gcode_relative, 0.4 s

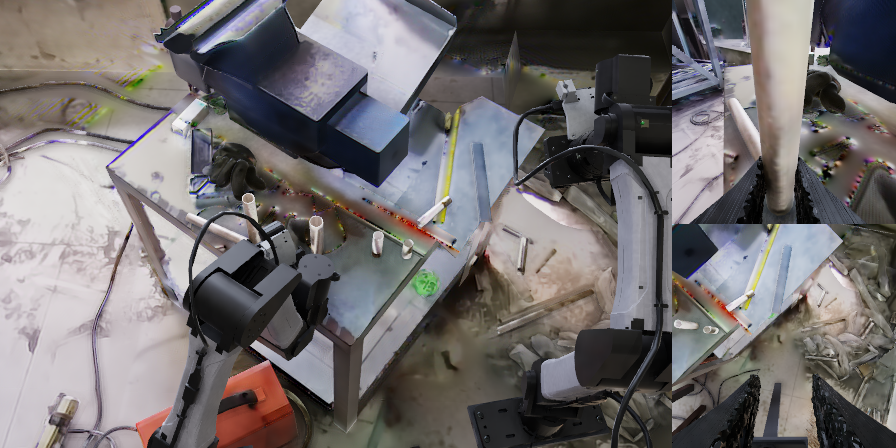R 272 -329 303, 46 0 -89, -2 -100 -1, 38. L 382 125 38, 90 40 -16, 40 -92 -3, 20. Camera -249 88 1106, 51 -9 -85, -17 -98 0

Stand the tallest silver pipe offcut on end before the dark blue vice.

T1 G91 G1 X0.0 Y0.0 Z0.0 A0.0 B0.0 C0.0 S38.2
T2 G91 G1 X0.0 Y0.0 Z0.0 A0.0 B0.0 C0.0 S0.0
